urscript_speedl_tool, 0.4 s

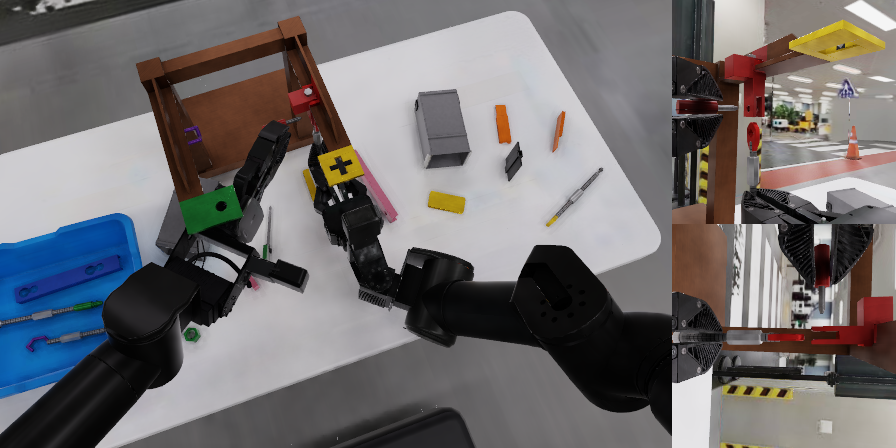R -26 701 390, -36 3 93, 93 -3 36, 8. L -82 597 360, 41 -4 91, 4 100 3, 12. Camera 817, 0 94 35, 100 0 0

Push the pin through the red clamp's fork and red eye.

speedl(in_tool([0.009, -0.003, -0.010, 0.00, 0.04, -0.02]), a=5) # right
rq_move(245) # right
speedl(in_tool([0.001, 0.000, 0.000, 0.00, 0.00, 0.00]), a=5) # left
rq_move(255) # left
